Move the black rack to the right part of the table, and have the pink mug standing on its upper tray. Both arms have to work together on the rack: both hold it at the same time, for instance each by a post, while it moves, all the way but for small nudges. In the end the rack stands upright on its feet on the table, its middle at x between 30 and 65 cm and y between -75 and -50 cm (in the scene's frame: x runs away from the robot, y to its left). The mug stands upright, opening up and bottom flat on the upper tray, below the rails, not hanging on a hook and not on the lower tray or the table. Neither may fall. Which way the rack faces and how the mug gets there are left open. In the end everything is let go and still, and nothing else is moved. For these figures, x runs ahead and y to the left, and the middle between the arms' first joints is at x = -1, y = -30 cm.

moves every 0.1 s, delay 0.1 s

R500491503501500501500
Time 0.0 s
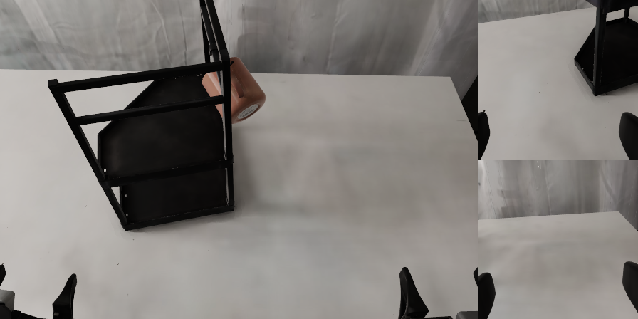C554 R570632298497516599600500503100 L426641299503538592599513492100

R500483506
R497464516504500503500
R495448524507499504500
R490440533508497505500
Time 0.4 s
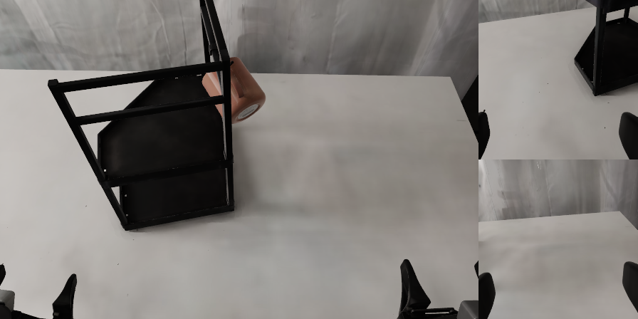C554 R569625302497516599600503503100 L426641299503538592599513492100

R486440538508495506500
R480446543507493506500
R477452546507492507500
R476462543505491507500
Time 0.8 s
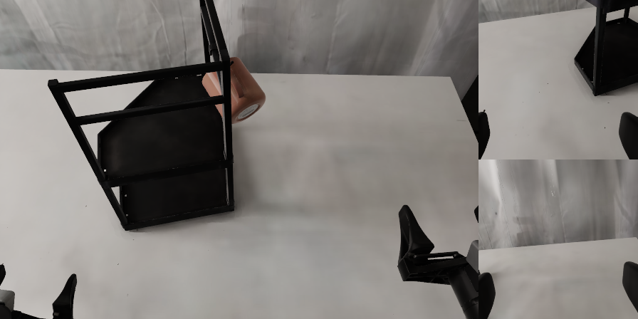C554 R565610313490510599599507509100 L426641299503538592599513492100

R476470539504491507500
R476476536503490505500
R473482535502489505500
R471485535502488505500
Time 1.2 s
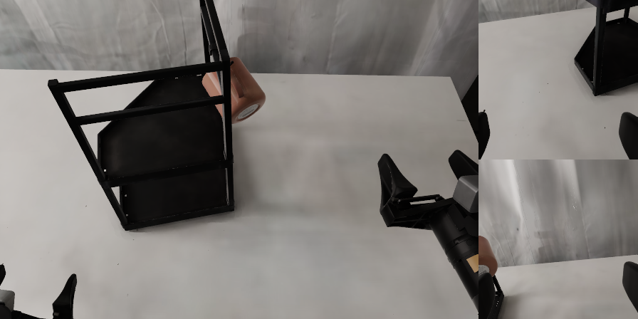C554 R557601326481507598597514518100 L426641299503538592599513492100

R472488535501489505500
R470492534500488506500
R468496533500487506500
R467499533499487506500
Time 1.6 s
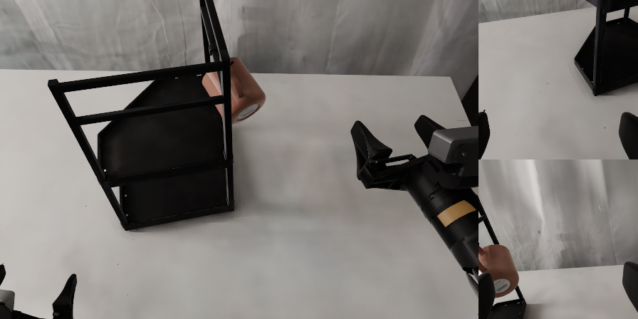C554 R549599338469506595594520529100 L426641299503538592599513492100

R466503531498486506500
R465505529498486507500
R465508527497486507500
R465512525496486507500
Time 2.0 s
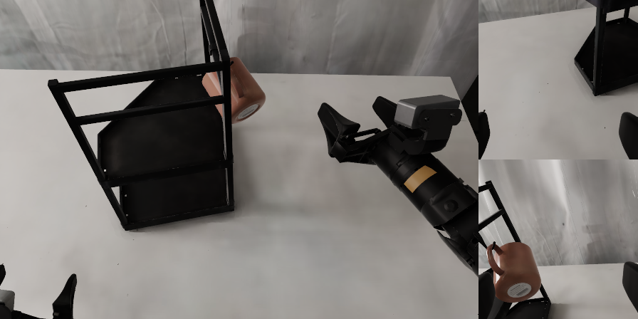C554 R538602349455508589587528541100 L426641299503538592599513492100

R465515524495486507500
R467516521495486506500
R467519518494486506500
R467521516494485506500
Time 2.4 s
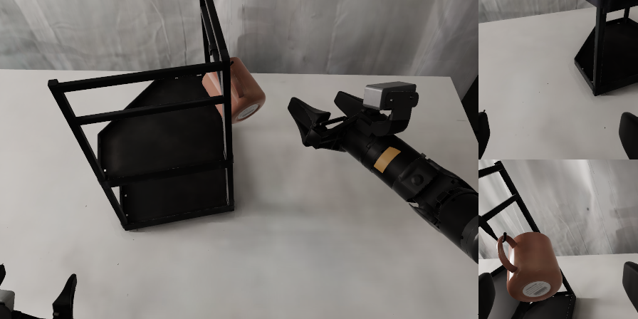C554 R528609357443510581578537551100 L426641299503538592599513492100

R470520514494486506500
R473520510494488506500
R477518507494490505500
R481515506495491504500
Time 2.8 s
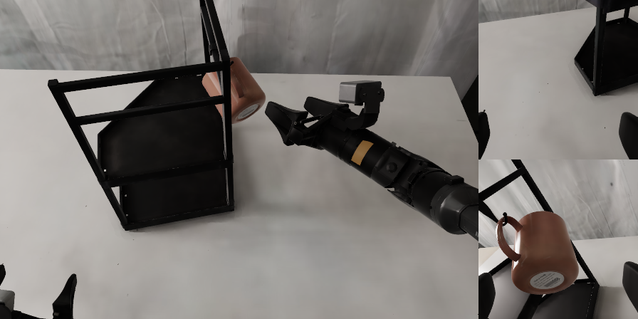C554 R518617362431512571567548557100 L426641299503538592599513492100

R484512505496492504500
R486509503497493503500
R490506502499495502500
R492504502499496502500
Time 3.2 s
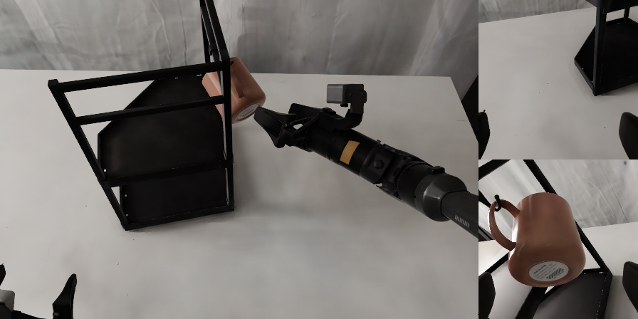C554 R514622363426513566561553559100 L426641299503538592599513492100

R492504502499496502500
R492505501499496502500
R492505501499496502500
R492505501499496502500
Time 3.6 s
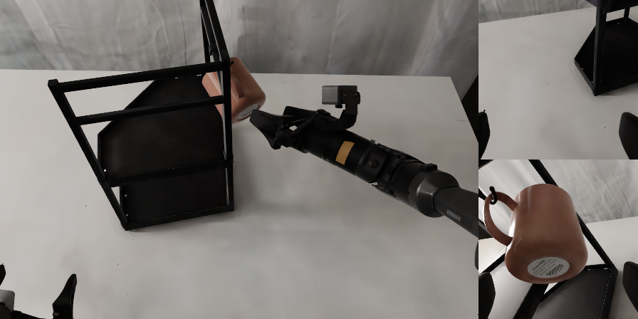C554 R513624364424513564559555559100 L426641299503538592599513492100

R494503501499497501500
R496501501
R497499500
R498499501
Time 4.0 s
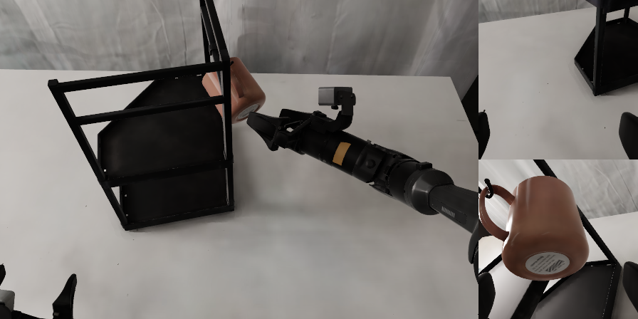C554 R511625364423514562558556560100 L426641299503538592599513492100

R498499501
R498499501
R498499501
R498499500
R498499500
R498499500
R498499500
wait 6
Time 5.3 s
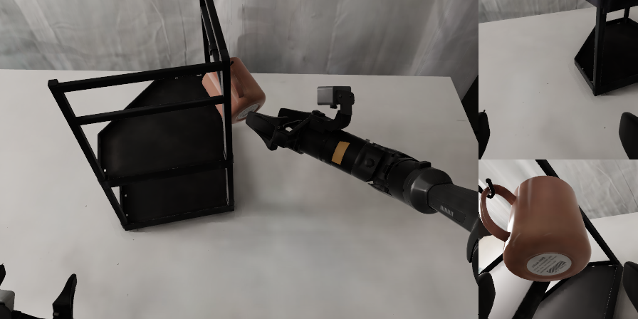C554 R511625364422513561557556560100 L426641299503538592599513492100

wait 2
R497498503499498498500
R494496505497497496500
R487495510495496493500
R482498514493496490500
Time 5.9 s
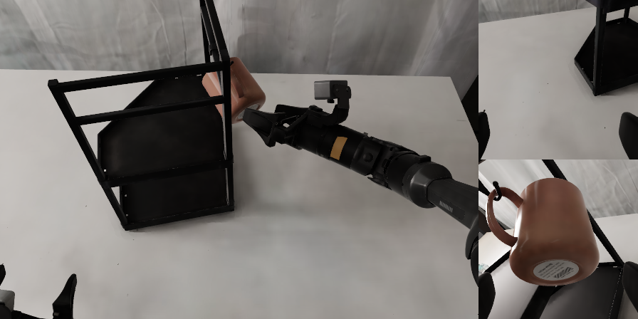C554 R509623365420515558556555562100 L426641299503538592599513492100

R480503517494498492500
R479508518496500495500
R482511517498502497500
R484510516499502498500
